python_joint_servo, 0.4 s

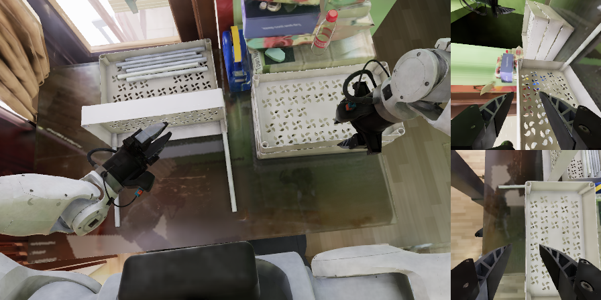R joints -92 45 71 -120 55 0 50, 287 -307 229, 1 26 -97, 100 -2 0, 47. L joints -26 -42 90 -126 2 14 60, 355 98 191, 64 -74 -19, -18 10 -98, 47. Camera 96 -49 892, 27 1 -96, -11 -99 -4
right.servo_j([-1.608, 0.784, 1.239, -2.101, 0.959, 0.008, 0.870])
right.gripper.move(0.047)
left.servo_j([-0.452, -0.738, 1.562, -2.197, 0.036, 0.242, 1.042])
left.gripper.move(0.047)

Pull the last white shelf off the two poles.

right.gripper.move(0.048)
left.servo_j([-0.151, -0.544, 1.306, -2.151, 0.113, 0.458, 1.128])
left.gripper.move(0.048)
